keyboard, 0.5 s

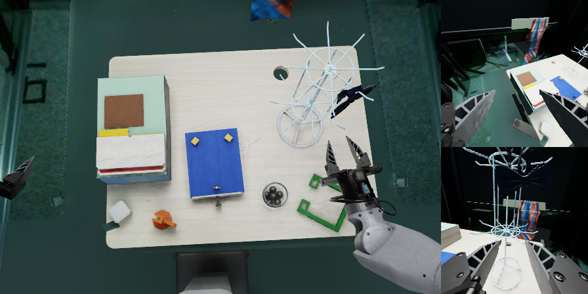R 288 921 232, -21 13 97, 97 -7 22, 42. L -433 806 175, 31 60 74, 93 -4 -36, 78. Camera 1163, 0 97 23, 100 0 0

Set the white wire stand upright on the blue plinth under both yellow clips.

R> a4 f29 s4 e4 j1 x1
